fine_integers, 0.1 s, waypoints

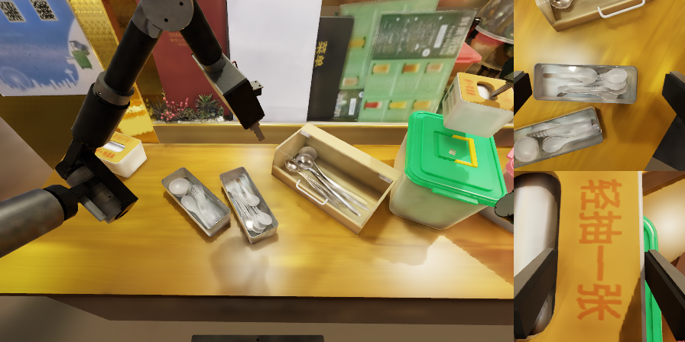R 713 -659 368, 51 -14 -85, -41 -91 -10, 45. L 566 13 391, 19 -33 -92, -88 -47 -1, 70. Base. Head 0 50. Camera 146 -1 734, 64 0 -77, 0 -100 0
71254,-65917,36813,29248,-6778,8597,4535,56622,1335,39060,24936,-14914,4995,6996,0,0,0,0,8681

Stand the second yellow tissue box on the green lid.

71354,-66117,36968,29339,-6582,8617,70,73020,15595,34204,28546,-2275,5473,7025,0,0,-2,0,8648
